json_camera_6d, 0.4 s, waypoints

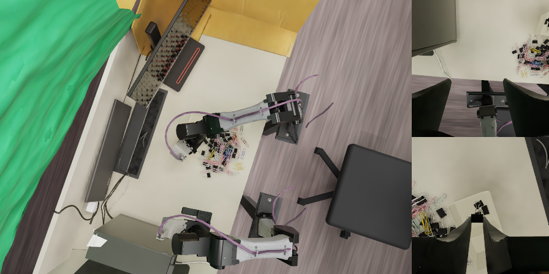R -70 20 1385, -46 42 78, -73 -68 -7, 19. L -41 301 1134, -44 -5 89, 25 -97 6, 87. Camera 1461, 0 -6 -100
{"right": {"position": [-0.070, 0.020, 1.385], "rotation": [-0.504, 0.603, -0.619, -0.729, -0.681, -0.070], "gripper": 0.019}, "left": {"position": [-0.041, 0.301, 1.134], "rotation": [-0.861, -0.250, -0.443, 0.248, -0.967, 0.064], "gripper": 0.087}}

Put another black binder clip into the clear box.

{"right": {"position": [-0.073, 0.015, 1.387], "rotation": [-0.494, 0.623, -0.606, -0.733, -0.673, -0.094], "gripper": 0.006}, "left": {"position": [-0.041, 0.301, 1.134], "rotation": [-0.860, -0.251, -0.444, 0.249, -0.966, 0.064], "gripper": 0.087}}
